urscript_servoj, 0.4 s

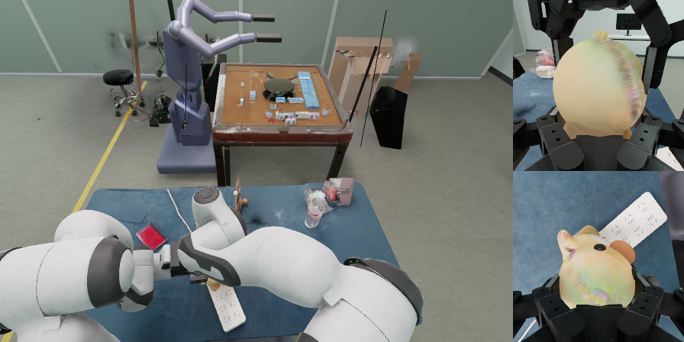R joints 11 -10 30 -140 6 131 97, 351 56 218, 0 0 -100, -96 27 0, 77. L joints -36 2 43 -162 -92 102 118, 351 61 172, 20 -96 -21, -98 -20 1, 72. Camera -89 -42 1081, 70 -4 -71, -3 -100 4
servoj([0.1911, -0.1707, 0.5175, -2.4356, 0.1105, 2.2830, 1.6887]) # right
rq_move(24) # right
servoj([-0.6339, 0.0418, 0.7456, -2.8202, -1.6062, 1.7730, 2.0551]) # left
rq_move(38) # left

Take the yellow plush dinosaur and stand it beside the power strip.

servoj([0.1944, -0.1717, 0.5170, -2.4357, 0.1145, 2.2857, 1.6877]) # right
rq_move(144) # right
servoj([-0.6323, 0.0418, 0.7456, -2.8214, -1.6080, 1.7724, 2.0558]) # left
rq_move(168) # left
